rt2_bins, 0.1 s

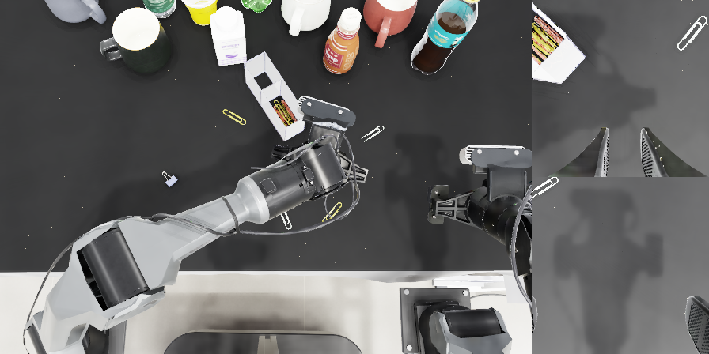R 197 -312 151, 41 -2 -91, -3 -100 1, 98. L 273 -100 95, 31 -14 -94, -32 -95 3, 20. Camera 54 -5 893, 24 -1 -97, -3 -100 0

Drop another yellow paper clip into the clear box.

0 128 128 128 128 128 128 1 119 124 124 131 130 115 204
